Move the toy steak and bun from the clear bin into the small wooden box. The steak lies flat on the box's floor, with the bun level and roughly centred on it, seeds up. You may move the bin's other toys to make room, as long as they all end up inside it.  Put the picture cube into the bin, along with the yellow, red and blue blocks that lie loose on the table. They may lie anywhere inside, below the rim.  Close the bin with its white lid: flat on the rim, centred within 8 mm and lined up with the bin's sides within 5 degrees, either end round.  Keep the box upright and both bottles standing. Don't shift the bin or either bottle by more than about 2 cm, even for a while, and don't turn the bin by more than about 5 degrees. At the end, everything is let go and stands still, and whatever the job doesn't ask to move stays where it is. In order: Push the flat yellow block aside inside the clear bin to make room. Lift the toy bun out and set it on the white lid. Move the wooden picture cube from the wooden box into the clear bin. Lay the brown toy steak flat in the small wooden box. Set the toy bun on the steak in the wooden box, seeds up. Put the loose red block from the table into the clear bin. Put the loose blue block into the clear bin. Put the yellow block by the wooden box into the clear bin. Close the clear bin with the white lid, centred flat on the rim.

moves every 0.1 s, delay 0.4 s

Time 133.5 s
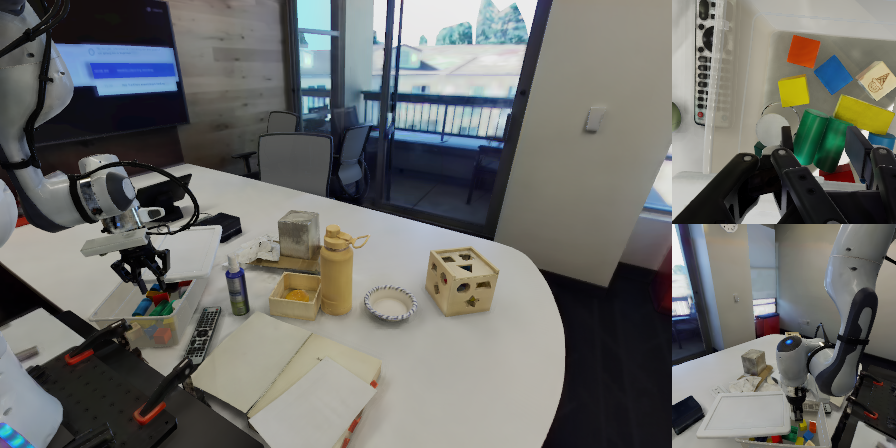C525 R379628425518598490403516484044e374468370

R474509541500498507500
R484514527498498504500
R492515516497498503500
R497513510497499502500
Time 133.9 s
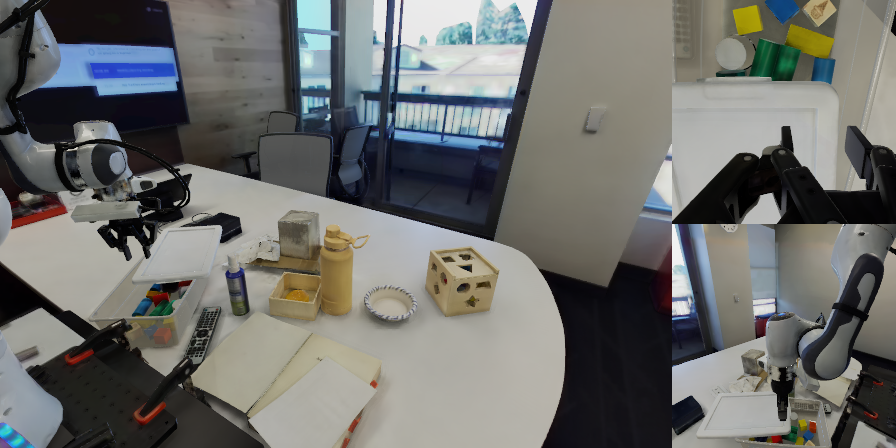C525 R366614440502600500401502484044e379463364

R499510507497499502500
R499507506497499502500
R499506505497499502500
R499506505498499502500
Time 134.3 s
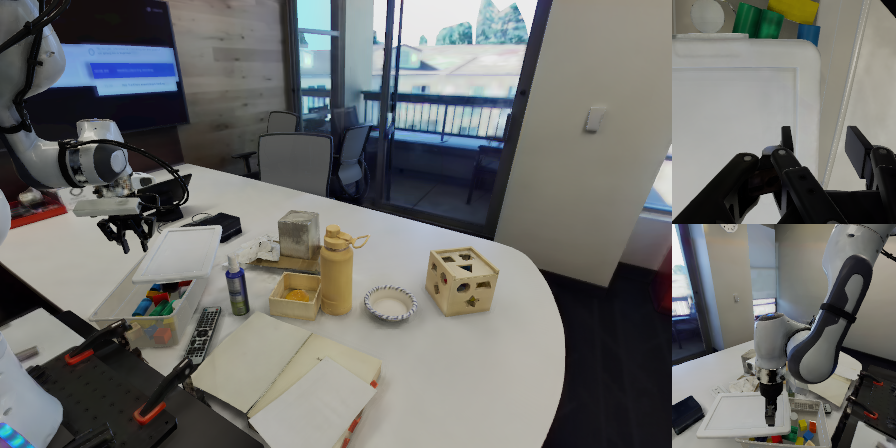C525 R361615446500600501401500484044e378465367

R499505504
R499504502
hold
hold
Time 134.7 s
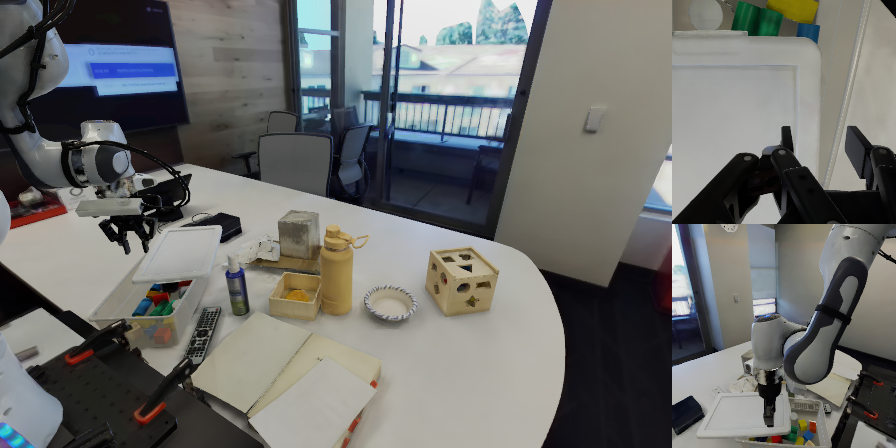C525 R361616447499600499401498483044e378467369

R500498499
R501498499
R501498499
R501498499
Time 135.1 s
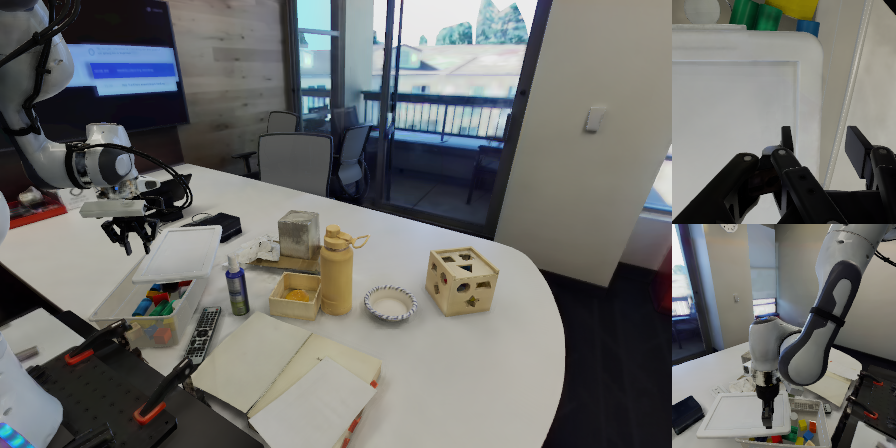C525 R361617448497600498402497483044e378468370

R501498499
R501498499
R501498499
R501498499
R500509500
R500520502
R500526502
R500530502
R500528505
R500525507
R500520507503499500500
R500517506503499500500
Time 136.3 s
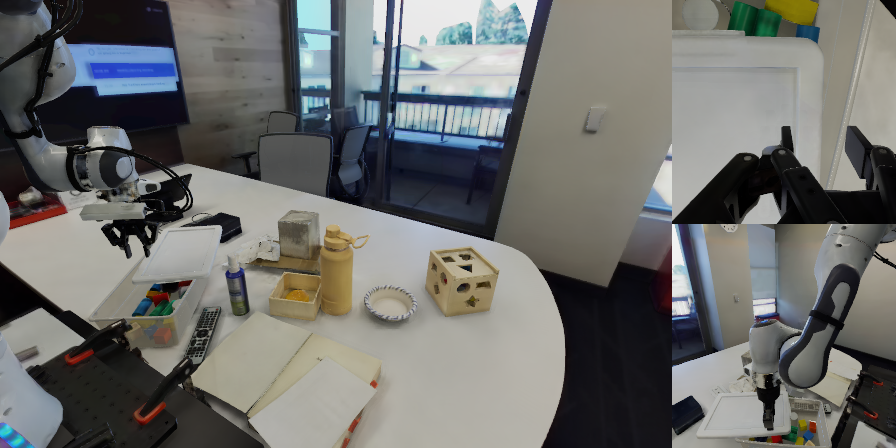C525 R361620447498600497402497483044e378469372

R501513506503499500500
R501510507503500500500
R501508507503500500500
R500508507503500500500
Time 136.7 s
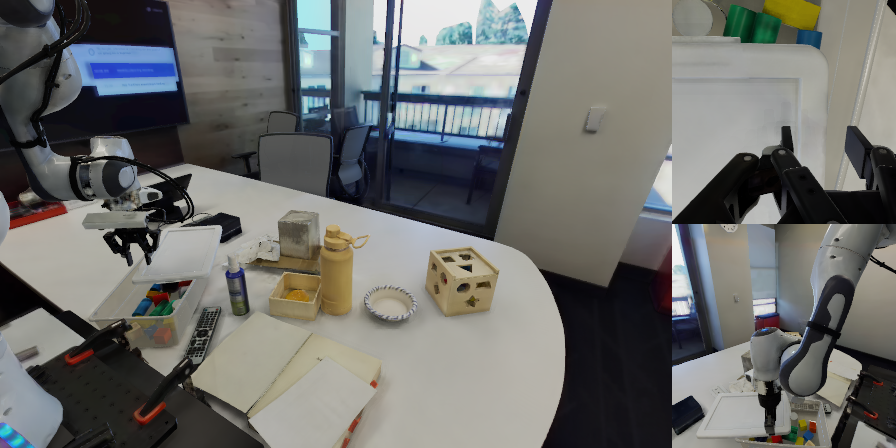C525 R361625446497600496402497483044e378472375

R500508507503500500500
R500508507503500500500
R500507506
R500505504
R501503503
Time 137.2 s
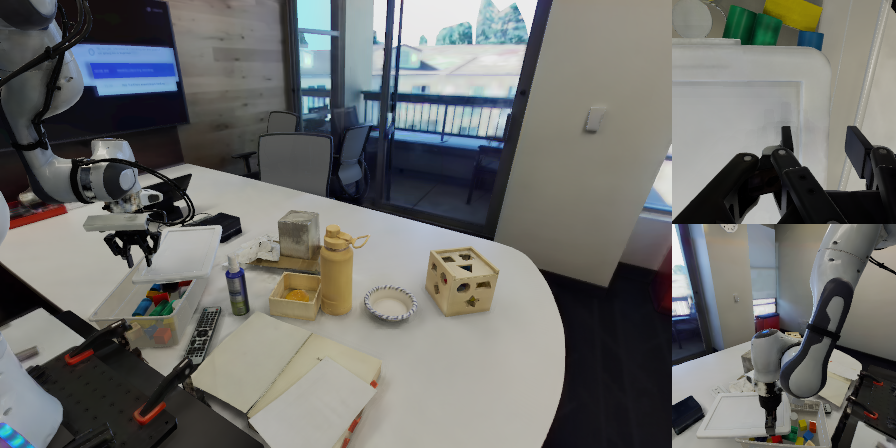C525 R361626446497600496402497483044e378473375

R501500502
hold
hold
hold
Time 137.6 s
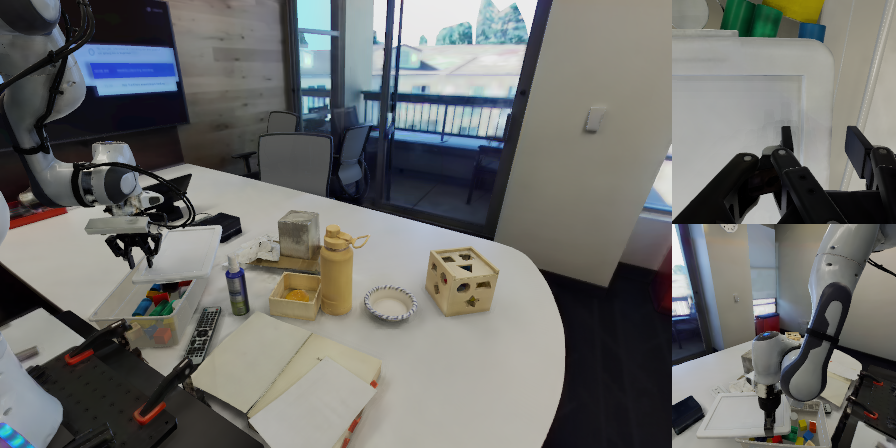C525 R361628447497600498402497483044e378474376

hold
hold
hold
hold
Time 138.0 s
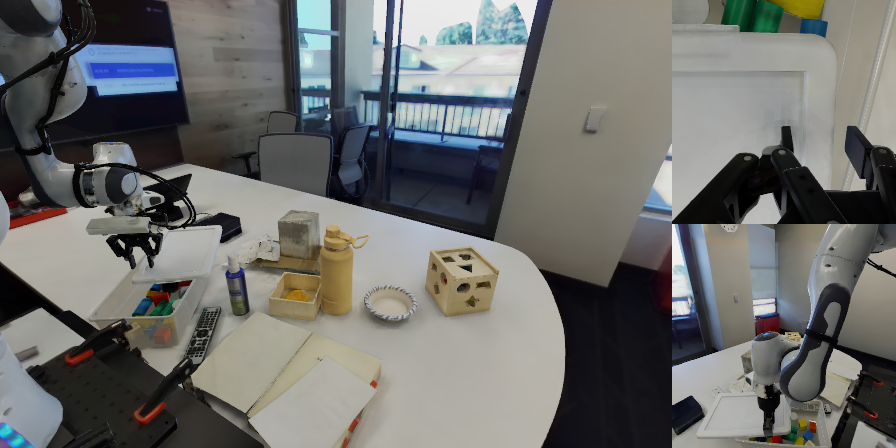C525 R361628448497600498402497483044e378474377

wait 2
R500499498500500500460
R500499498500500500460
R500499498500500500460
R500499498500500500470
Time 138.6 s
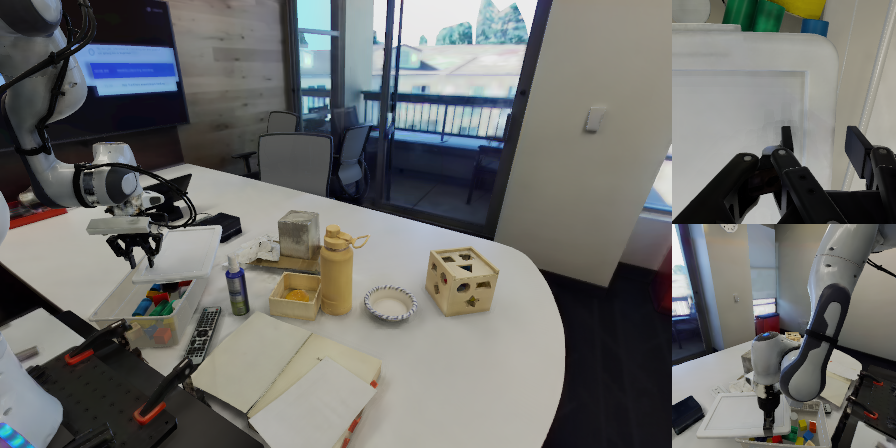C525 R361628448497600499402497482044e378474377

R500499498500500500479
R500499498500500500479
R500499498500500500479
hold
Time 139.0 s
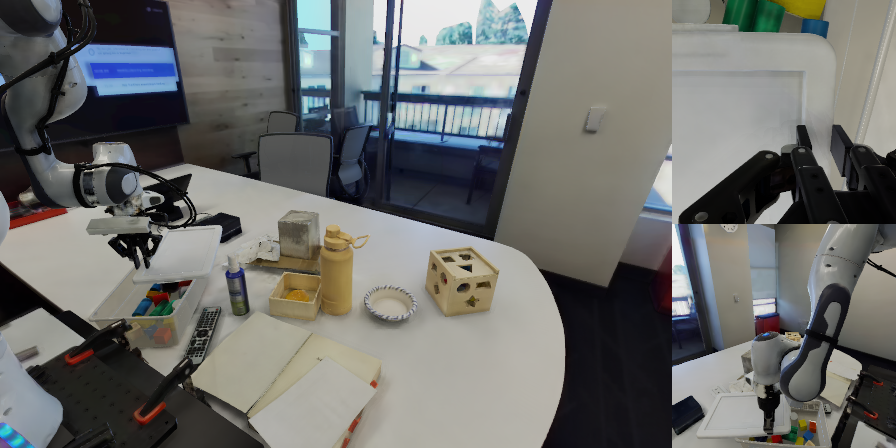C525 R361628448497600499402497482022e378474377

hold
hold
hold
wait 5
R500496500
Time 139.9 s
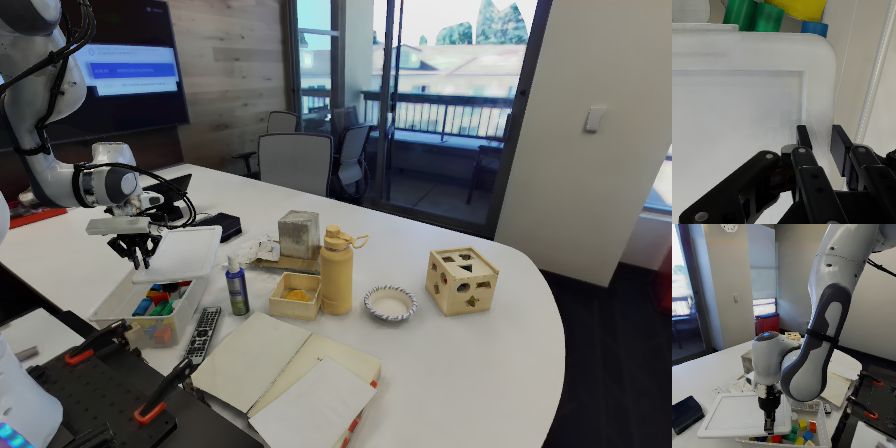C525 R361628447497600498402497482022e378474377

R500493498
R500487498
R499483499
R496487483500502499490
R494492466500503498490
R492497447499505498490
R491499438500506498490
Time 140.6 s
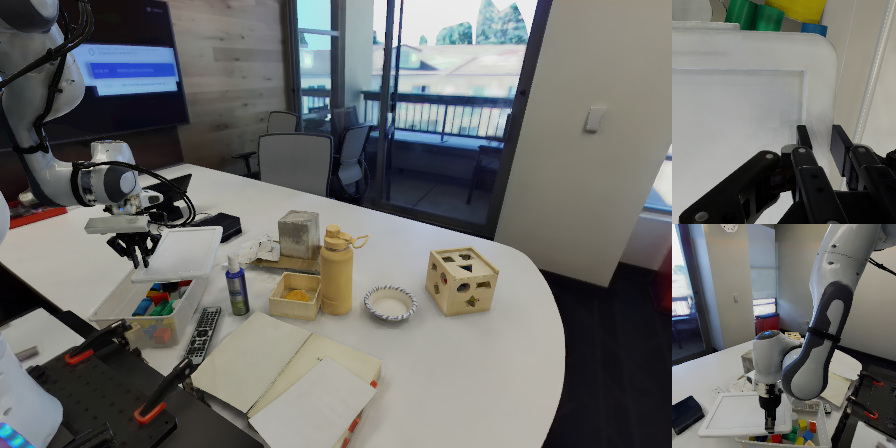C525 R361627447497600499402497482022e378473375

R491498433501507499490
R492496432501507499490
R494494441501506500490
R496493450501506500490
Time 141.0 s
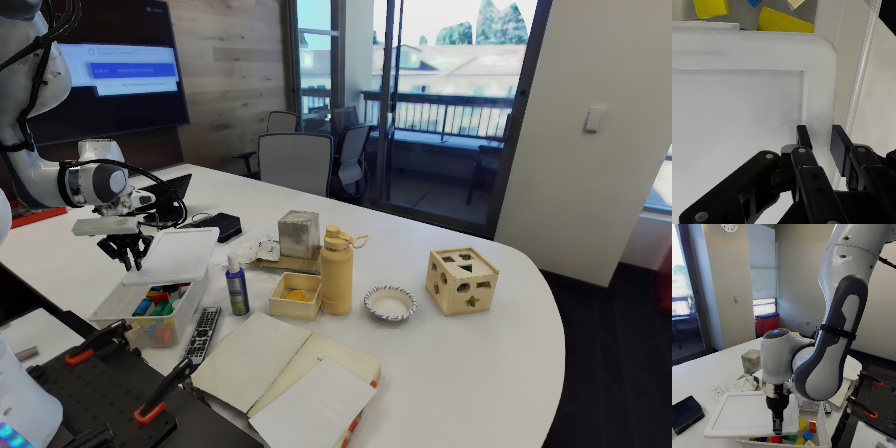C525 R359626436499600498401498485022e376468370

R498493470502505500490
R499493486502504500490
R499494498501503500490
R499496504
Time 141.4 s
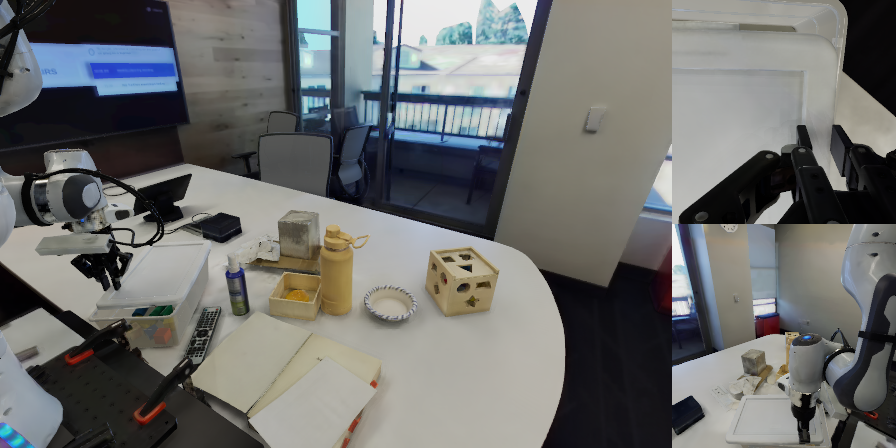C525 R356626418499600498401499489022e373464365

R499497505
R499498504
R499498504
R499499504
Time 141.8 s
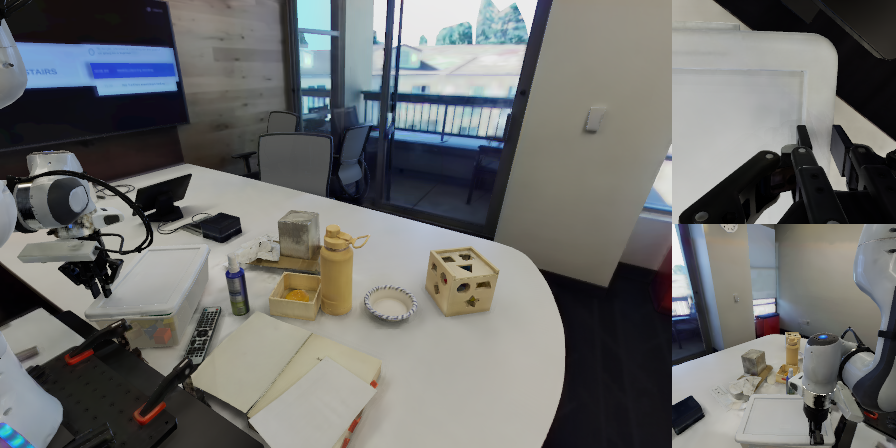C525 R356625412500600498400499491022e373462361

R499499503
R499500502
hold
hold
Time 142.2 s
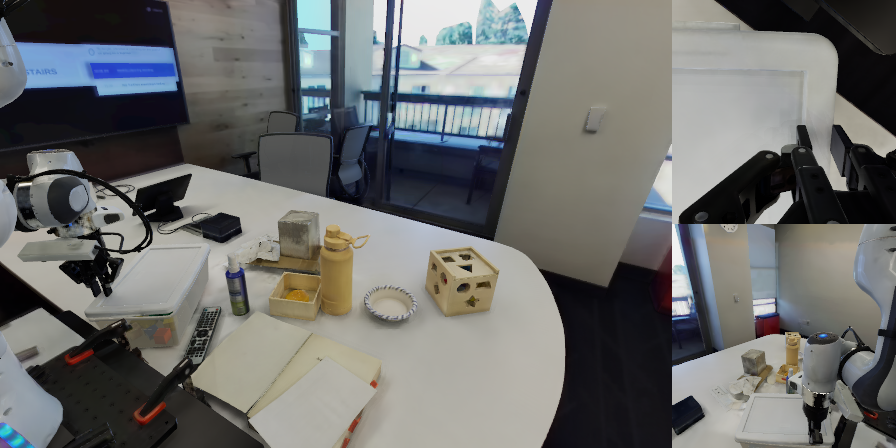C525 R356625412499600499400499492022e373462361

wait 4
R499502501500500498490
R498503503500500496490
R498505503500500496490
R497508503
R500511502
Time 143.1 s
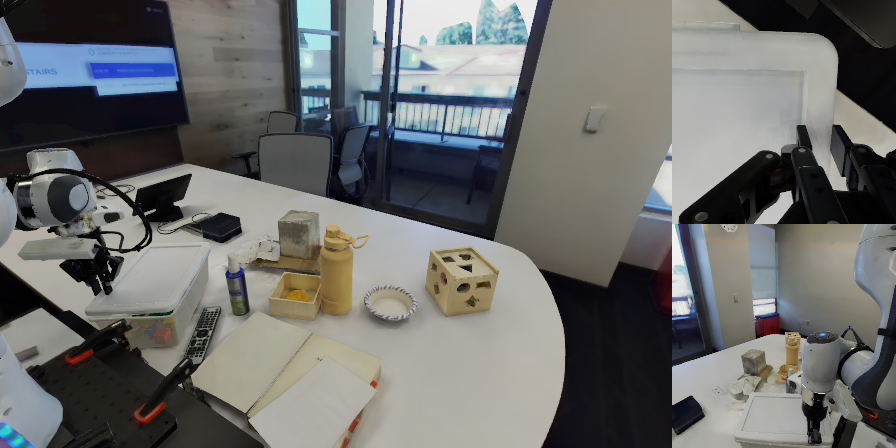C525 R356624413499600499400499493022e373462361

R503515501
R504515500
R504514500
R502511501
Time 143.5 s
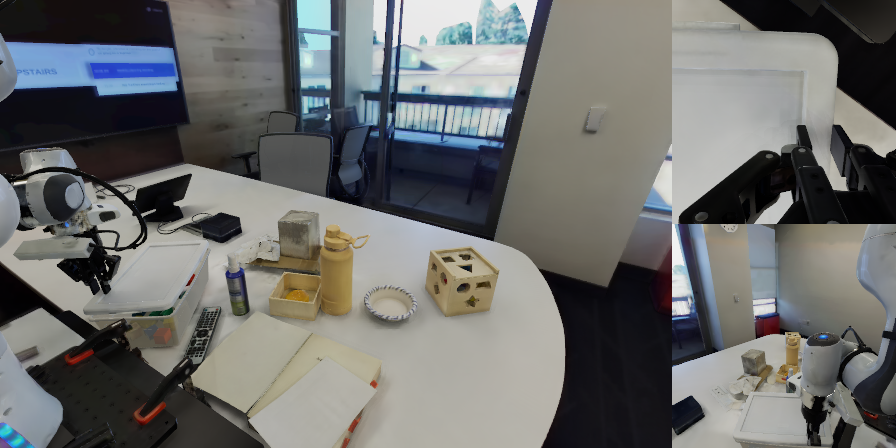C525 R355624414502600500400502493022e370462360

R501509502
R501508502
R501507502
R501507501
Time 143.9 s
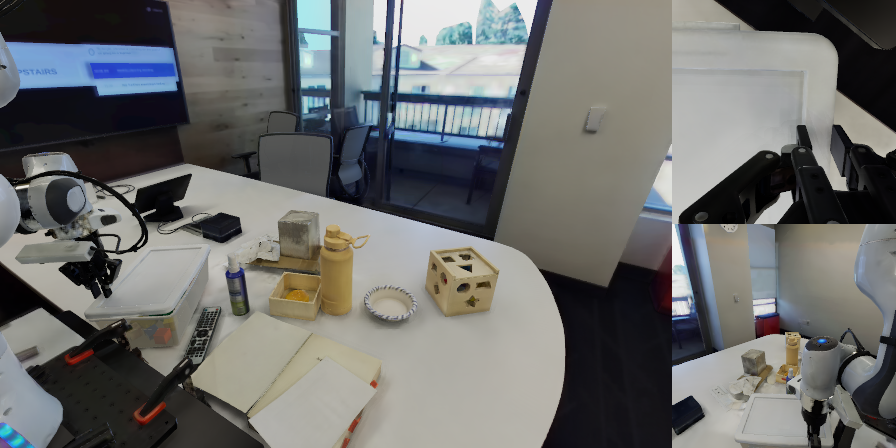C525 R355627413503600498400503494022e369463362

R501507501
R501506501
R501505501
R501503501
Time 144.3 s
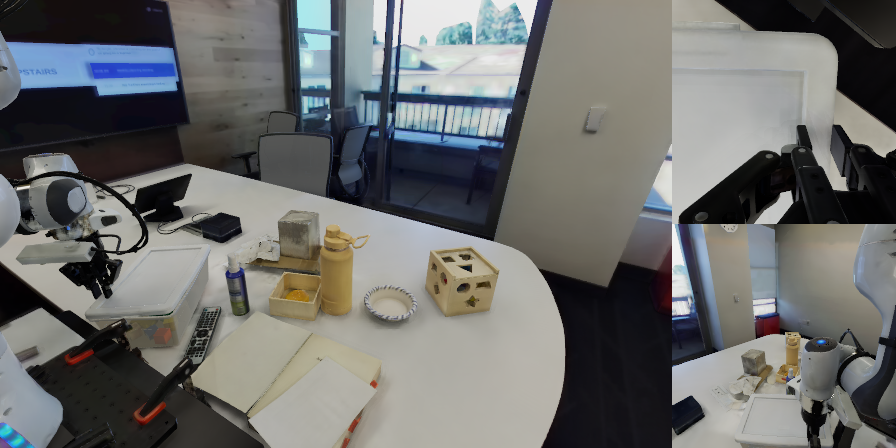C525 R355627413503600498400503494022e369464363

hold
hold
hold
hold
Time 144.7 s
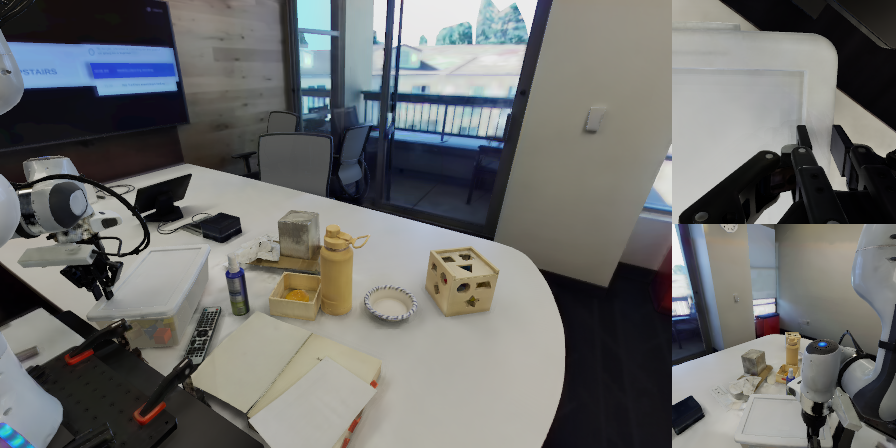C525 R356629413503600499400503493022e368465364

R500499500500500501523
R500499500500500501523
R501500498500500500523
R501500496500500500514
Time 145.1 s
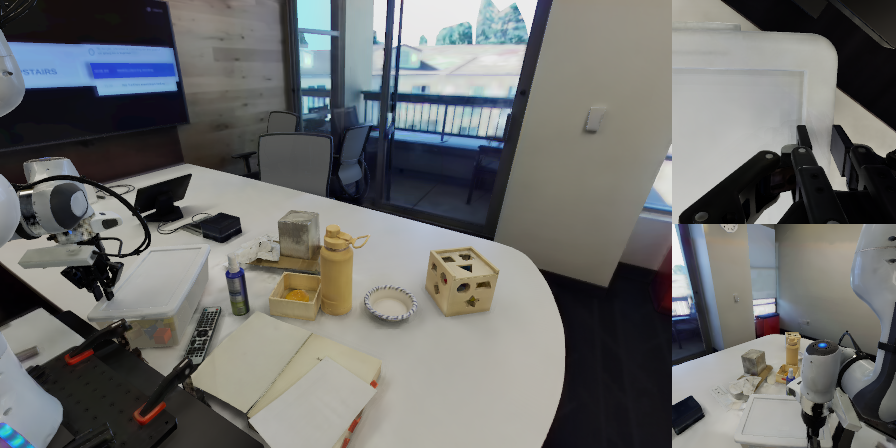C525 R356629413503600500400503493022e368465364

R501489496
R501479495
R504457497
R508437498499500501500
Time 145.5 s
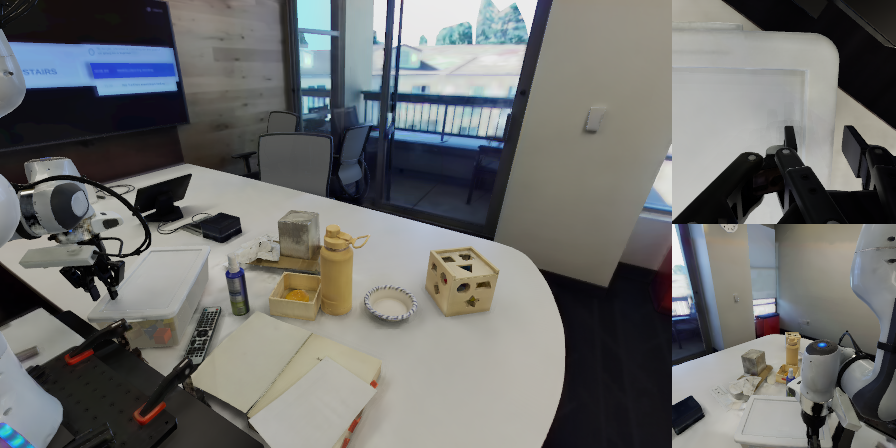C525 R356629413503600500400503493042e368465364

R517422500497500501500
R524414502496499502500
R529415502495498502500
R529420501495498502500
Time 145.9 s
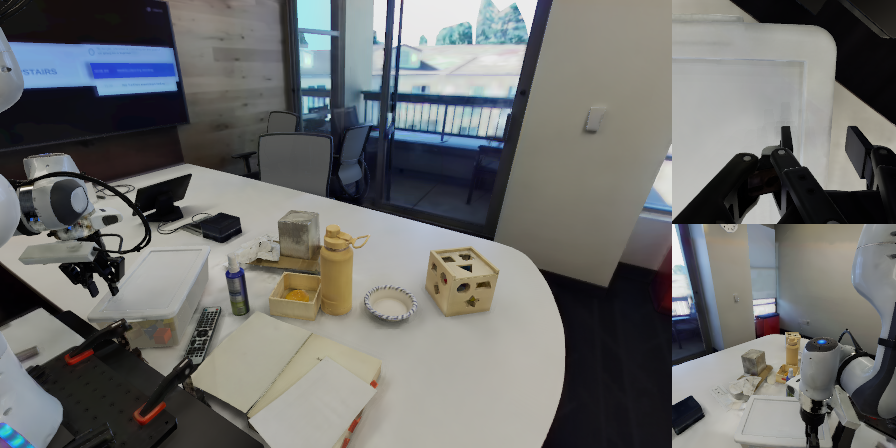C525 R356625415503600500400503493045e370463361

R521435499495498503500
R513448499496498503500
R505468495496498503500
R499482493496498503500
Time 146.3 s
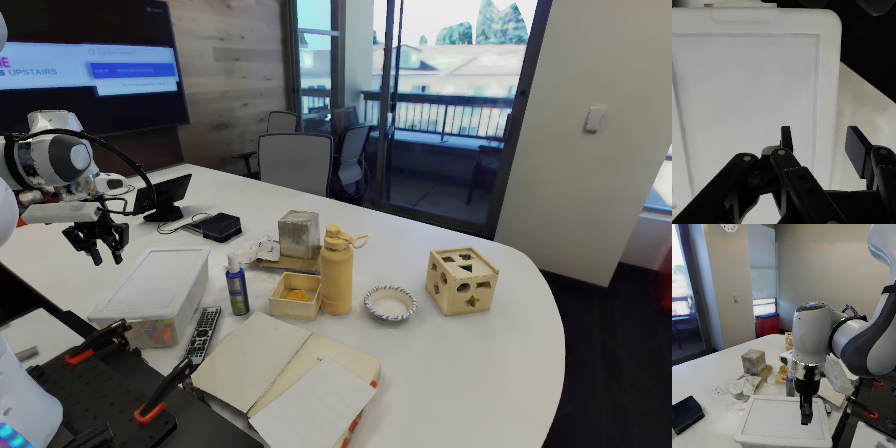C525 R362604420503600498400503494045e378453346

R497492491497498503500
R496495491497498503500
R496495491497498503500
R496495491497498503500
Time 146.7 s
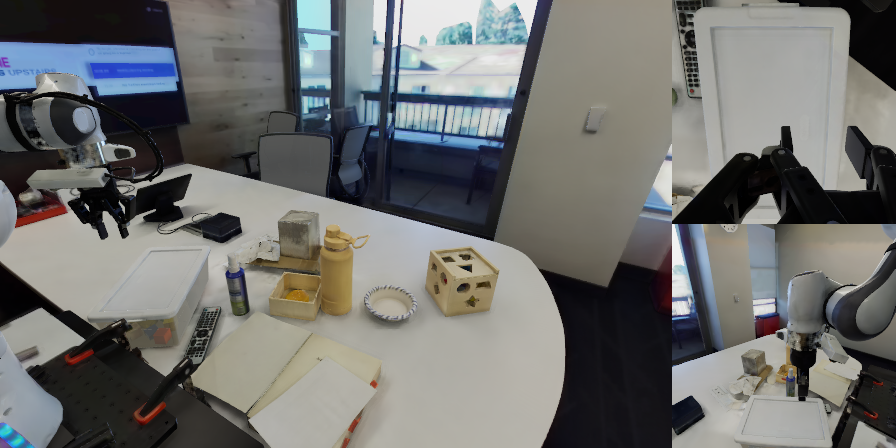C525 R368590422503600497400503494045e383449334

R497495493498498502500
R497495495
R498496497
R498498498
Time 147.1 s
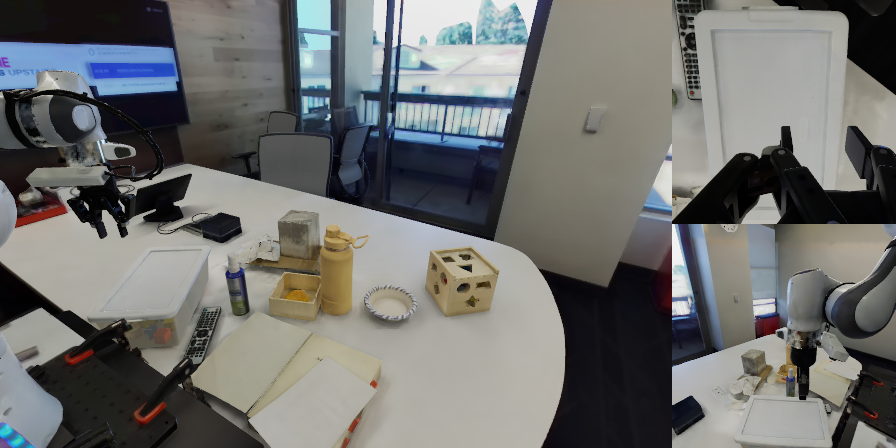C525 R368590421502600496400502494045e383449334

R499500498
R499502498
R499502498
R499502499
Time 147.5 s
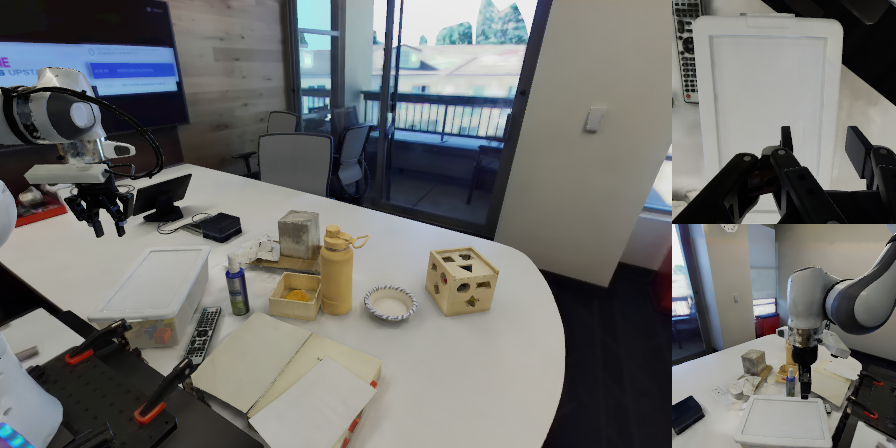C525 R367588420501600494400500493045e383449332

hold
hold
hold
hold
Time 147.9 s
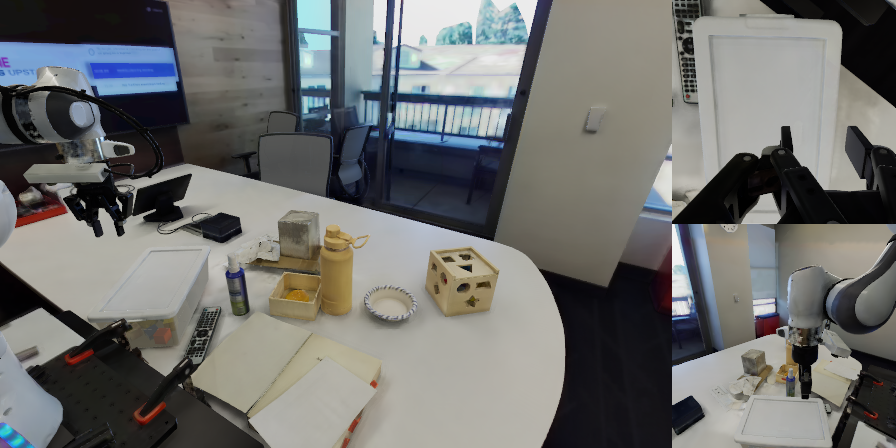C525 R367588420500600494400500492045e384449332

hold
hold
hold
hold
